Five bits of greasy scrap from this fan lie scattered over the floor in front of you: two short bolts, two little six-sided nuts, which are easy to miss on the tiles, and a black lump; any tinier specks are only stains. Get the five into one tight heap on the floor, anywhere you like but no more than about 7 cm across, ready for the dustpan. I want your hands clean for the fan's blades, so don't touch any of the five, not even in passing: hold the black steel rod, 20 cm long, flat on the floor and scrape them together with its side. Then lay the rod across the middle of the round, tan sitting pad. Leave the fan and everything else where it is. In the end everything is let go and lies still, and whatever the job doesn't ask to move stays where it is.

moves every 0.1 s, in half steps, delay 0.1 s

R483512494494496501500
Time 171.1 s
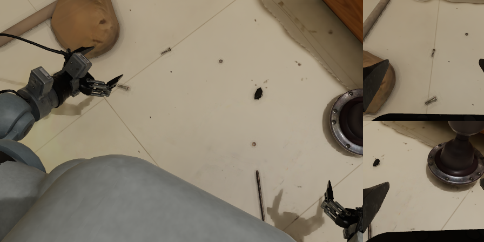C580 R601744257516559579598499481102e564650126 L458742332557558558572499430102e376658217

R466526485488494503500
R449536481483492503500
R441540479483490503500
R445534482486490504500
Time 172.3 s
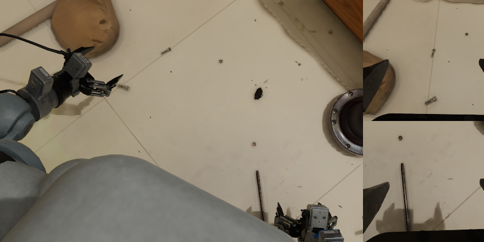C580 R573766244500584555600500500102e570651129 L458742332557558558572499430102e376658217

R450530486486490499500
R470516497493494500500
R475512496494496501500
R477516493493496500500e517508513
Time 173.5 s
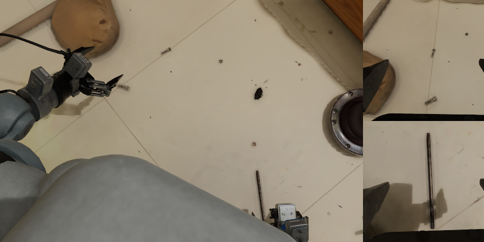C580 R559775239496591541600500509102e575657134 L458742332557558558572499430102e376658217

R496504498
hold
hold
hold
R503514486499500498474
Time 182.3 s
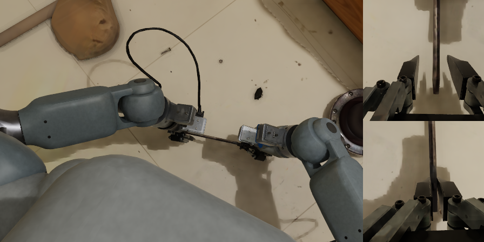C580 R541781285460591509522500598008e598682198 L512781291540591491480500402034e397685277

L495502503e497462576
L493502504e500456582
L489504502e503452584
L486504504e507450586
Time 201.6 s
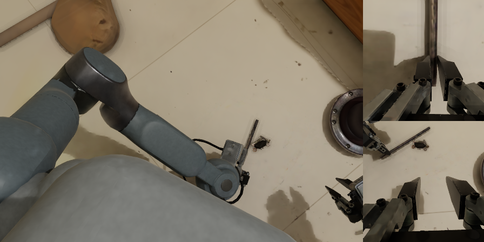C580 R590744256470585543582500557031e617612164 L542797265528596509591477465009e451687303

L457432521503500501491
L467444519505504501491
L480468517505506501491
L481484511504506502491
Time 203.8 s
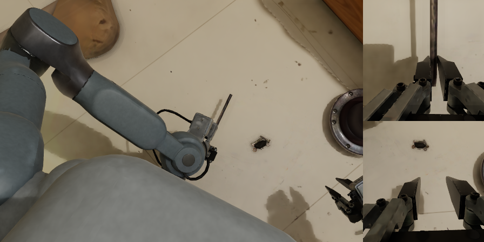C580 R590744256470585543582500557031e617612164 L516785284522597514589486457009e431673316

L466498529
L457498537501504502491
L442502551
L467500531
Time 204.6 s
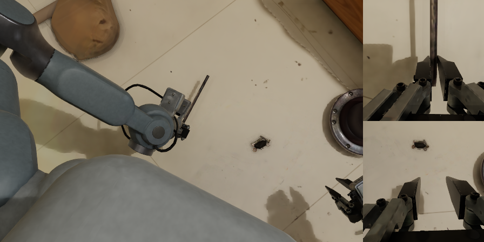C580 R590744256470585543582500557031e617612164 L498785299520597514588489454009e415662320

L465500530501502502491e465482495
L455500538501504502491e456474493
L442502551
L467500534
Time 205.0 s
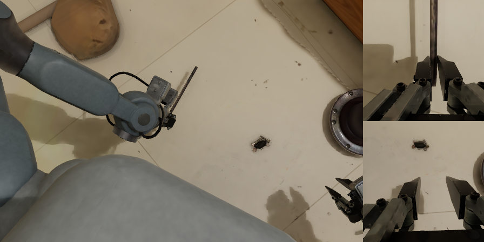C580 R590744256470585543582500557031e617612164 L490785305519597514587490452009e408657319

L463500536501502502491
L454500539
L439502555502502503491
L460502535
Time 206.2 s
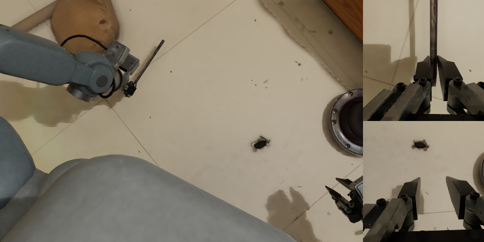C580 R590744256470585543582500557031e617612164 L463785328517598515584494447009e392642316

L460502535
L454502539501502502491
L436502557502502503491
L460502538
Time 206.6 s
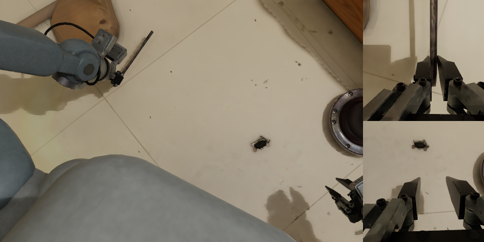C580 R590744256470585543582500557031e617612164 L455785335516598514584494445009e389639315

L458502539502500503491
L452504540501504502491
L437504554
L454502537
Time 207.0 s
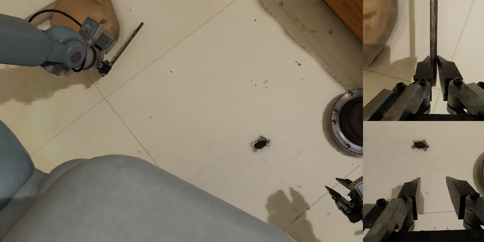C580 R590744256470585543582500557031e617612164 L446786343516598515583495444009e387637314

L457502537502500503491
L453502542502504503491
L435502555
L454502537
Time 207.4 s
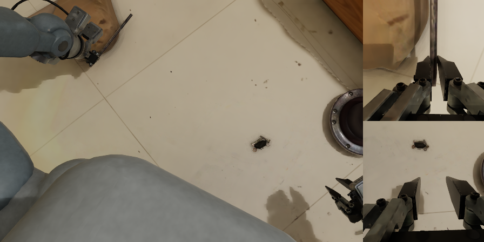C580 R590744256470585543582500557031e617612164 L437786350514598515582497442009e386635313

L456506535502500503491
L453510542
L442512551502502503491
L457508537
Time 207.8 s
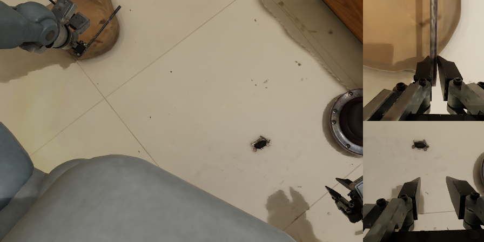C580 R590744256470585543582500557031e617612164 L428788358513598516581499441009e386635313

L469514526e503514498
L476520522e507518500
L475522520501502502491
L478518518
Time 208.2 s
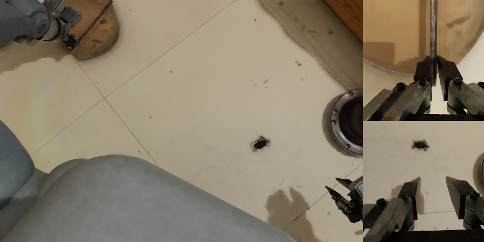C580 R590744256470585543582500557031e617612164 L423791362513598516580500441009e388638313

L482514513
L483512510
L486510508
L488512507
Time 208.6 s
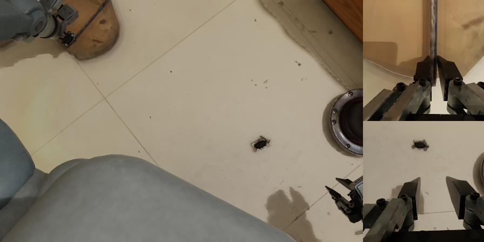C580 R590744256470585543582500557031e617612164 L420793365512598517580500440009e389639314

L488512507
L488510507
L490506503
L494504501
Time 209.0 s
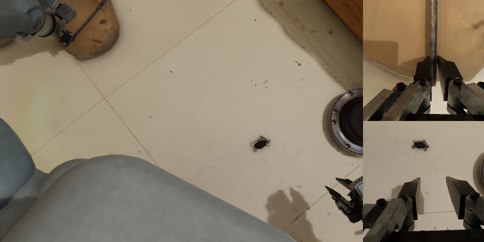C580 R590744256470585543582500557031e617612164 L418794366512598517580500440009e390641315

L497504499
hold
hold
hold
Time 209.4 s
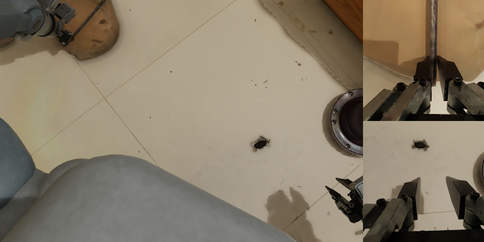C580 R590744256470585543582500557031e617612164 L418795366512598516580500440009e390641315

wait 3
L500504500
L502508499
L499506498500500500521
L499502498500500500521
L499502498500500500517
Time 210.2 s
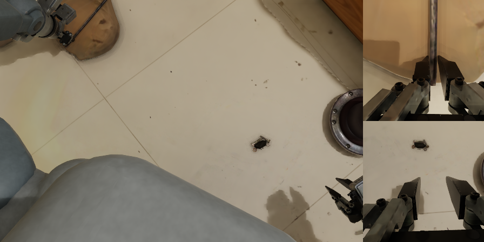C580 R590744256470585543582500557031e617612164 L418796366512598517580500440025e391642315

L499500498500500500505
hold
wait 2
L498482501
L498464501
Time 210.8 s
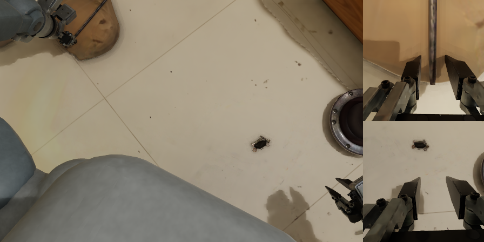C580 R590744256470585543582500557031e617612164 L418795365512598516580500440029e389639314

L495428496
L494404485503500498500
L483402468506500494500
L480410451508502490500
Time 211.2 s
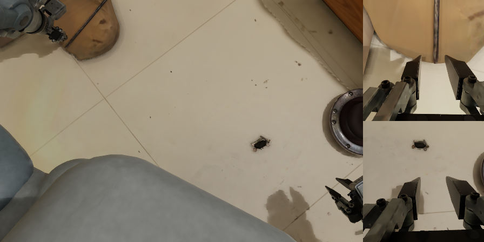C580 R590744256470585543582500557032e617612164 L414778363512597518580501440029e380630308

L488448465506500494500
L503484486
L516498500
L505498504
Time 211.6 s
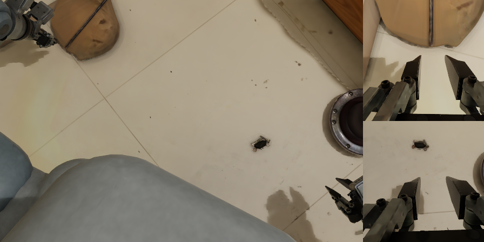C580 R590744256470585543582500557032e617612164 L411772358515597521580501440029e373623301

L505498504
L505498504
L504500502
hold
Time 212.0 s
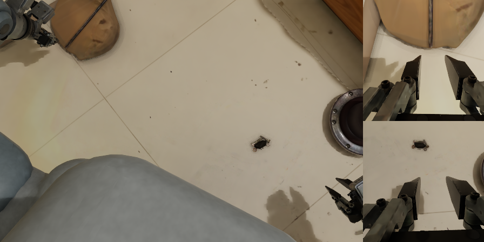C580 R590744256470585543582500557032e617612164 L412772358515597521580501440029e374623301

hold
hold
hold
hold
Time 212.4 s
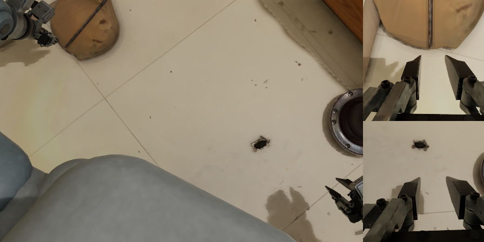C580 R590744256470585543582500557032e617612164 L412772358515597521580501440029e374623301

hold
hold
hold
hold
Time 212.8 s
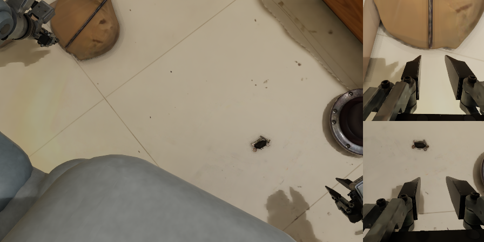C580 R590744256470585543582500557032e617612164 L412772358515597521580501440029e374623301

hold
hold
hold
hold
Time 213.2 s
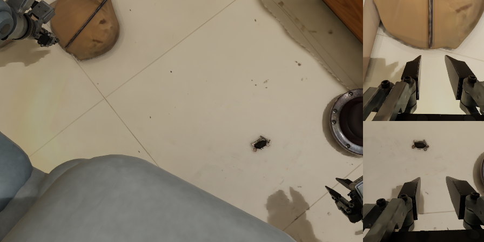C580 R590744256470585543582500557032e617612164 L412772358515597521580501440029e374623301

done
